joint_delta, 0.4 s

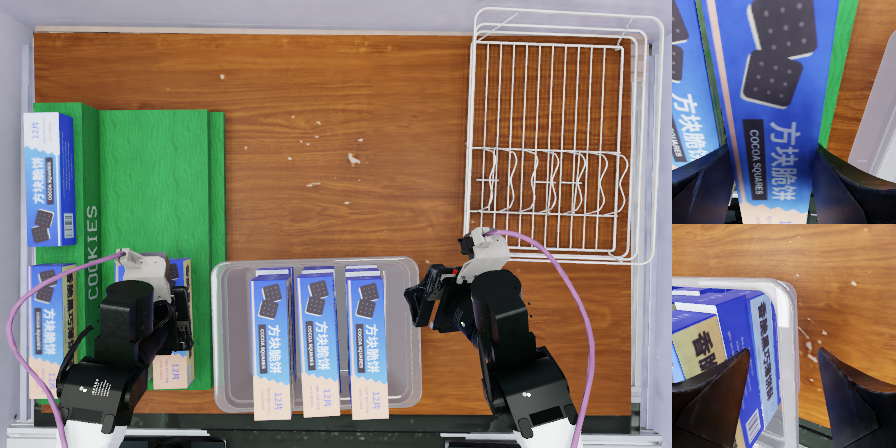R joints 19 90 71 -38 -13 26, 339 -137 161, 44 37 -82, 2 -92 -40, 56. L joints -8 85 63 -53 -4 -9, 276 277 110, 28 1 -96, 4 -100 0, 52. Camera 452 8 971, -2 0 -100, 2 -100 0

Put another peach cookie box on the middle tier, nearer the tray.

L492505483496503502460
